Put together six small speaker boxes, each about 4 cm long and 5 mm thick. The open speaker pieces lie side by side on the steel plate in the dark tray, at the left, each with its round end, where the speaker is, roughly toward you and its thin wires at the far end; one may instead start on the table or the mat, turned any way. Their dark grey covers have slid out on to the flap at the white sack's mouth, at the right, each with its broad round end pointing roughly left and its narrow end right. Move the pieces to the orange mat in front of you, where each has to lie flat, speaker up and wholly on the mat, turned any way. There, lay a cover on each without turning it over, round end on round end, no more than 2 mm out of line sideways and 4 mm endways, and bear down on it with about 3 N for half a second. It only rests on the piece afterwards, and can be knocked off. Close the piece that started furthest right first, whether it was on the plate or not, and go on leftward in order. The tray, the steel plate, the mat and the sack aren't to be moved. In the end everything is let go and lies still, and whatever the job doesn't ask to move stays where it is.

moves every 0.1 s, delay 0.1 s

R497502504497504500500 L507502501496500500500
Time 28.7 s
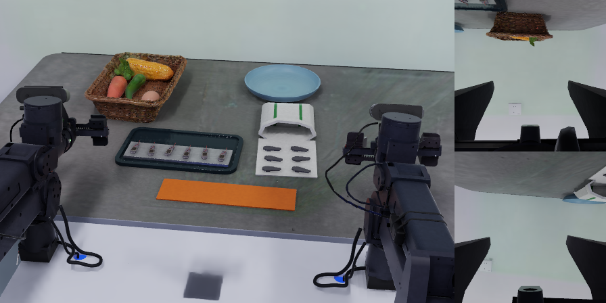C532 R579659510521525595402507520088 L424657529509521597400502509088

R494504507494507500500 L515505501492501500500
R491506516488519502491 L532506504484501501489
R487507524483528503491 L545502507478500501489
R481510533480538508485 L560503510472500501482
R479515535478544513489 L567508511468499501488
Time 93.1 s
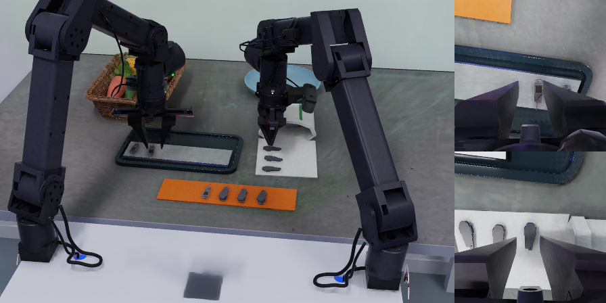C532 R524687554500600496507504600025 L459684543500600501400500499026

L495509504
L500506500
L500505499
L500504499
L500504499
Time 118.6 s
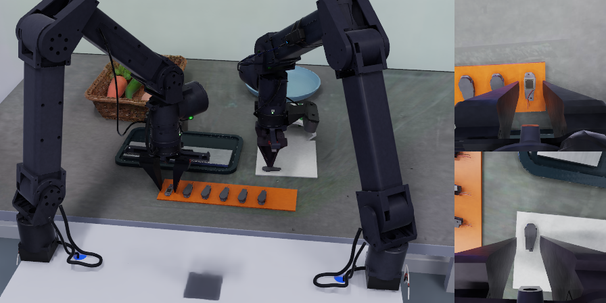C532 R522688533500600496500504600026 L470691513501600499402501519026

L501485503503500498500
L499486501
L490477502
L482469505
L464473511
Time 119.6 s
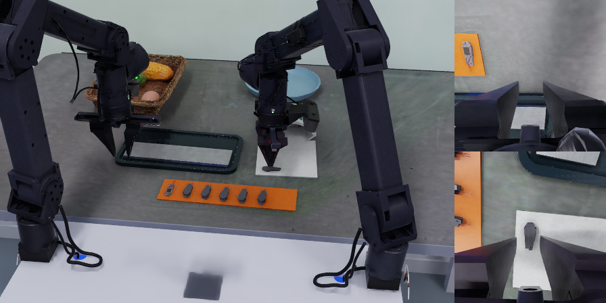C532 R522688533501600496501504600026 L439676525503600503401503514026

L440502517499505499500
L448501516499505499500
L466500512500505498500
L479501507500504499500
L493501503500503498500
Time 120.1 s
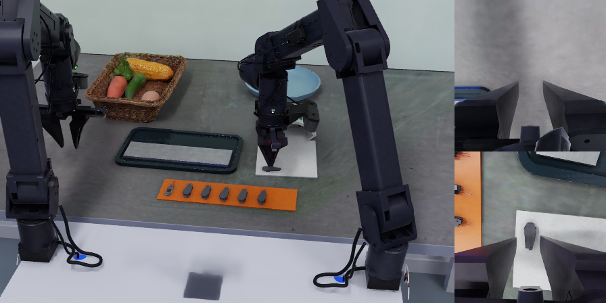C532 R522688533501600496501504600026 L416676531502600502401502516026

hold
L502500501
L502501500
L502501500
hold
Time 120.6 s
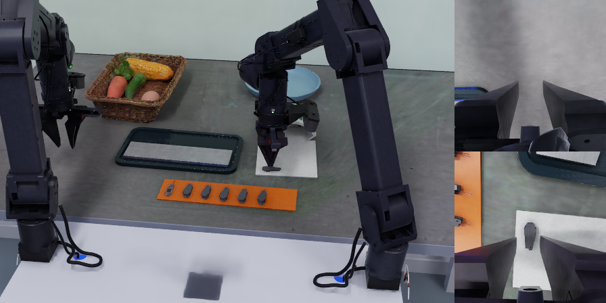C532 R522688533501600496501504600026 L416676532503600502402503518026

hold
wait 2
R499503500
R499505500
R499511501
R499516500
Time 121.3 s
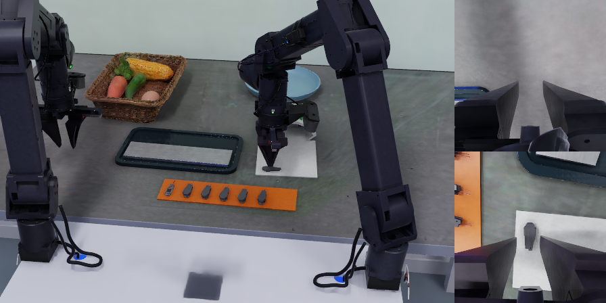C532 R522688533500600497501503600026 L416677532504600502402503518026

R499515500
R500511501
R500507501
R500505500
R499504500500500500492
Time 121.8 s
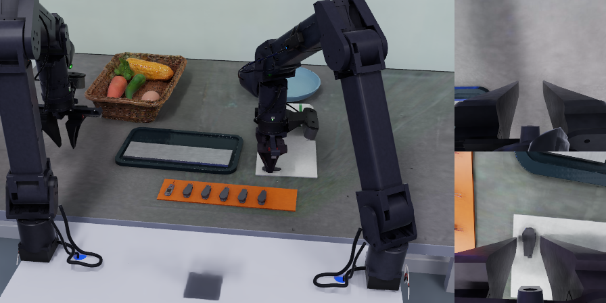C532 R522692533500600497501503600026 L416677532504600502402503518026

R499504500500500500492
R499504500500500500488
R500504499500500499492
R500503499500500499492
R500502500500500500494
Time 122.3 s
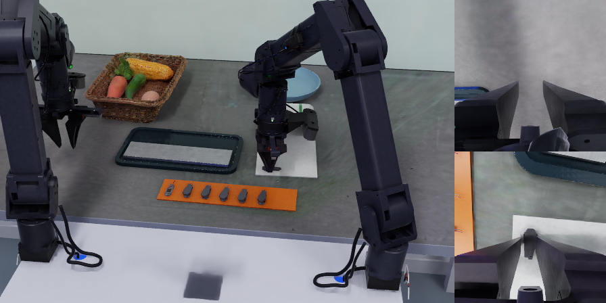C532 R522692533501600497501503600015 L416677532504600502402503518026

R499496502501500501495
R499490503503500502495
R498485502503499501504
R496481502502498501500
R484480495501489500500
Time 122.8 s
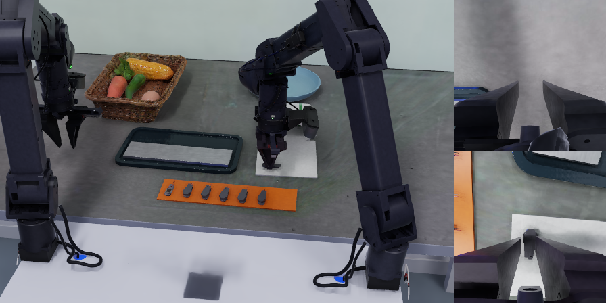C532 R521689534500600500501500600015 L416677532504600502402503518026

R473480488500480500500
R452486479500465500500
R440492473499454500500
R431498468499447499500
R430499466499444499500
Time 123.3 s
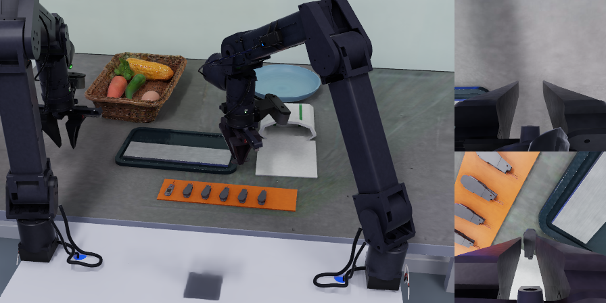C532 R499685525500600500448500586015 L416677532504600502402503518026

R431498468500445499500
R434499470499447499500
R449500476499458499500
R464501481499467499500
R482505489499481499500
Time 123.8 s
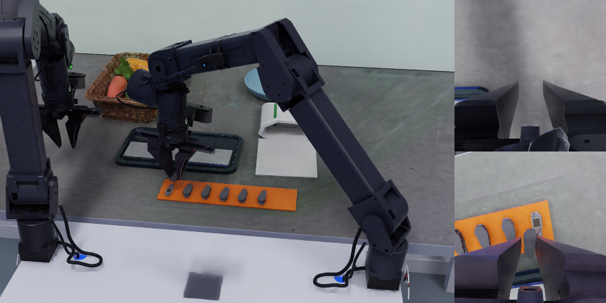C532 R470685512501600501404501529015 L416677532504600502402503518026

R493509496499491500500
R499509499499497500500
R498507500
R499506502
R500506502
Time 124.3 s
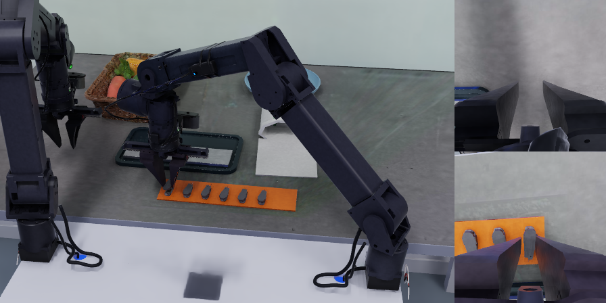C532 R470689511502600500403502522015 L416677532504600502402503518026

R500503502
R498500502
R498499501
R498499501
R498499501
R498499500
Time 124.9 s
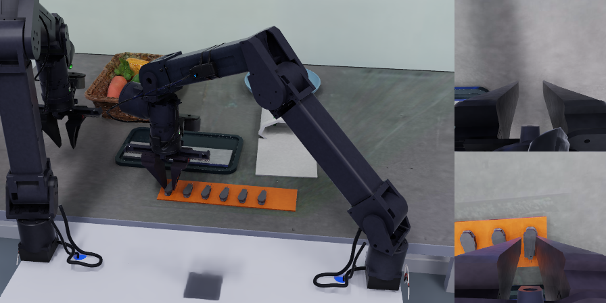C532 R471690512502600500403502522015 L416677532504600502402503518026

R498499500
hold
hold
hold
R500500501500500499500
hold
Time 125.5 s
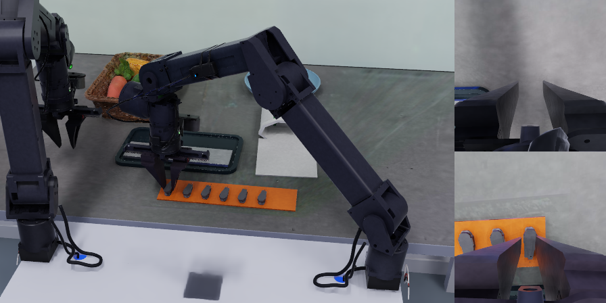C532 R470690512501600500402501522015 L416677532504600502402503518026

R502502500
R503503499
R503503500
R502503500499500499500
R501502501
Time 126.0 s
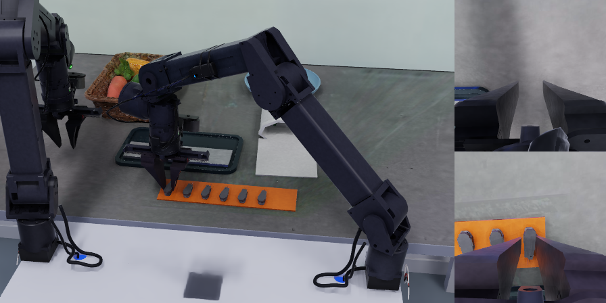C532 R470691512502600499402502522015 L416677532504600502402503518026

R501502500
R501502499
R501503499499500499500
R500502499
R500502499
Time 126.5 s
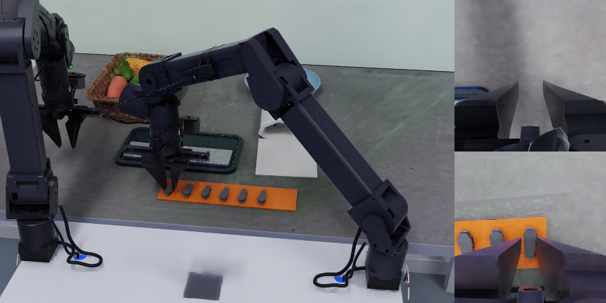C532 R470691512503600499402503522015 L416677532504600502402503518026

R500502499
R500502499
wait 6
R500501499500500499514
R500501499500500499513
R500500500500500500509
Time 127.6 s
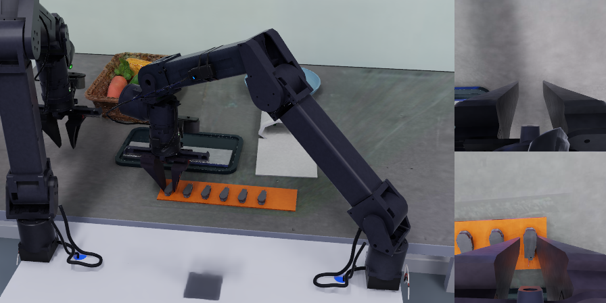C532 R471692512504600498402504522025 L416677532504600502402503518026

R499497501
R498492501501500502500
R497486503502500503500
R497482503502500502500
R498480503
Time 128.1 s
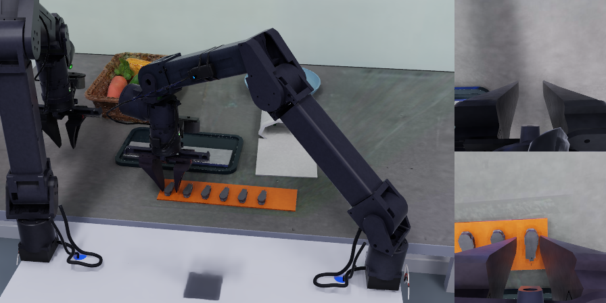C532 R470690512502600499402502522025 L416677532504600502402504518026

R506474502
R513467502
R524467505
R533474506
R530486506
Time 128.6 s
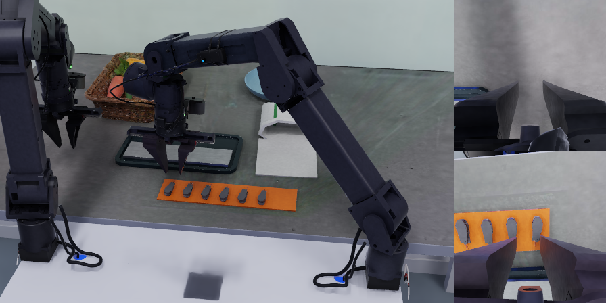C532 R477678512502600499402502521025 L416677532504600502402504518026

R521493507
R508496505
R502496503
R500496504
R500495504
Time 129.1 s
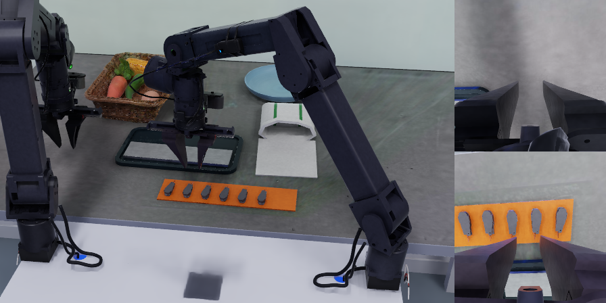C532 R483678513503600498402503522025 L416677532504600502402504518026

R500495504
R500495503
R500496503
R500498503
hold
hold
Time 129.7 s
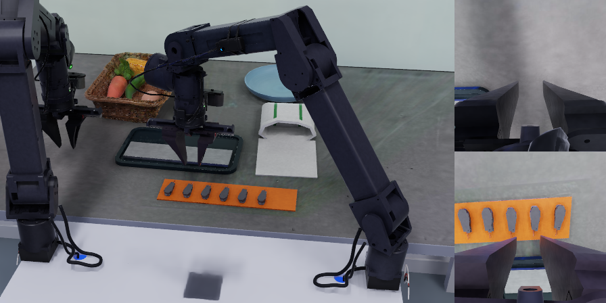C532 R483677514502600499402502522025 L416677532504600502402504518026

hold
hold
hold
hold
hold
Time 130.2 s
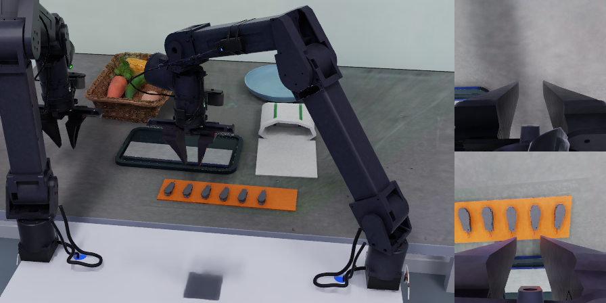C532 R483677514502600500402502522025 L416677532504600502402504518026

hold
hold
hold
hold
hold
